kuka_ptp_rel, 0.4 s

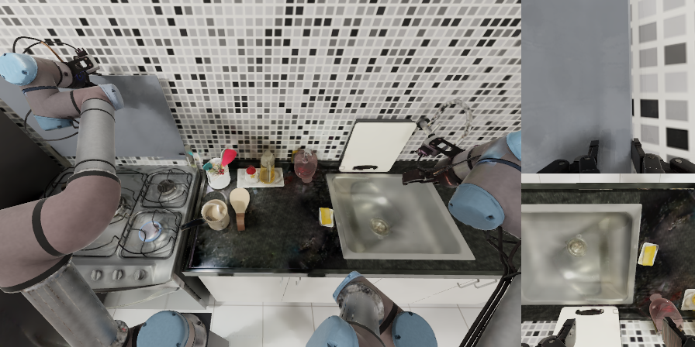R joints 45 -126 111 -95 -71 -41, 373 -397 451, 45 0 -89, 0 100 1, 87. L joints 111 -64 61 -141 -107 103, 765 690 551, 83 1 -56, 56 -1 83, 37. Camera -49 71 1006, 63 1 -78, 1 -100 0

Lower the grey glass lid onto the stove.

R: GRIP(87.4)
L: PTP_REL {A1 0.02, A2 -0.04, A3 -0.61, A4 0.59, A5 -0.02, A6 0.01}
L: GRIP(35.9)
